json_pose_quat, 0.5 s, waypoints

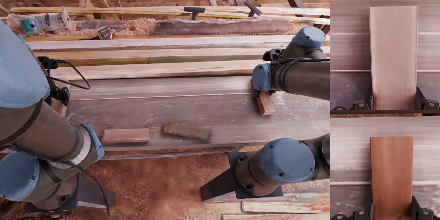R 320 -464 27, 0 0 -100, 0 -100 0, 49. L 315 387 24, 0 0 -100, 1 -100 0, 53. Camera -111 0 757, 45 -5 -89, -6 -100 3
{"right": {"position": [0.320, -0.464, 0.027], "rotation": [0.002, 1.000, -0.001, 0.000], "gripper": 0.049}, "left": {"position": [0.315, 0.387, 0.024], "rotation": [0.002, -1.000, -0.004, 0.001], "gripper": 0.053}}

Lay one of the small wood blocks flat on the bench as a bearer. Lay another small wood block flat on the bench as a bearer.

{"right": {"position": [0.318, -0.465, 0.027], "rotation": [0.003, 1.000, -0.003, -0.002], "gripper": 0.088}, "left": {"position": [0.316, 0.387, 0.026], "rotation": [0.003, -1.000, 0.004, 0.000], "gripper": 0.087}}
